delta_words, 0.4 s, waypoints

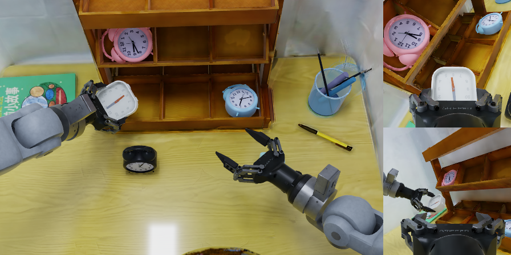R 86 953 454, -73 14 67, 67 30 68, 101. L -181 1025 593, 39 68 62, 50 41 -76, 87. Camera 1167, 0 89 45, 100 0 0

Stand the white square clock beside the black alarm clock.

R right 0 open 1 L left 14 up 9 near 24 tipaway 12 cw 19 tipleft 11 close 41
